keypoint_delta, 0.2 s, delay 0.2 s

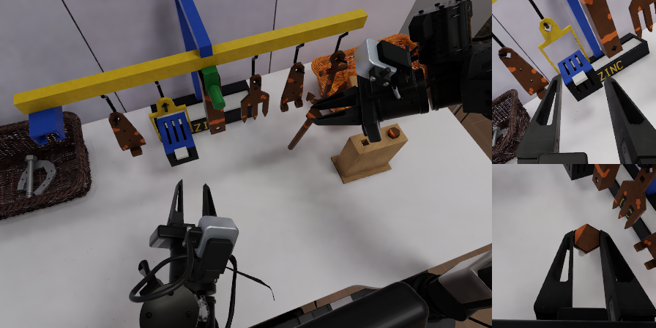R 113 391 288, -87 48 8, 8 -2 100, 21. L -78 424 174, -7 5 100, 88 46 4, 35. Camera 655, 0 89 46, 100 0 0

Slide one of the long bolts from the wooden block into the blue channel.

R410520498492461466478461424 L506499520503499498511503502
